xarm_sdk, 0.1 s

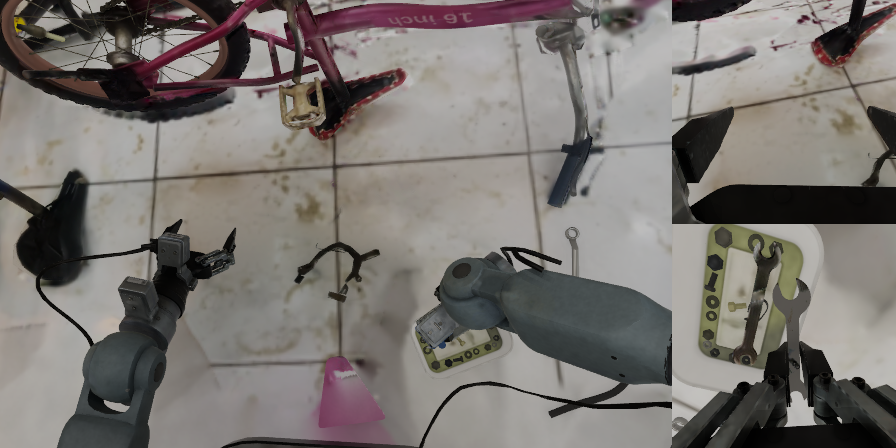R 300 -229 83, 1 0 -100, 75 66 0, 10. L 429 215 247, 82 -12 -56, -15 -99 -1, 101. Camera 230 -118 1084, 23 12 -97, 3 -99 -12
right.set_servo_cartesian([299.8, -228.7, 83.4, 179.8, 0.5, 131.1])
right.set_gripper_position(88)
left.set_servo_cartesian([429.0, 215.3, 246.5, -178.7, -55.8, -9.6])
left.set_gripper_position(850)

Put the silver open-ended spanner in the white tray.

right.set_servo_cartesian([269.3, -236.6, 84.4, 179.6, 0.1, 122.2])
right.set_gripper_position(0)
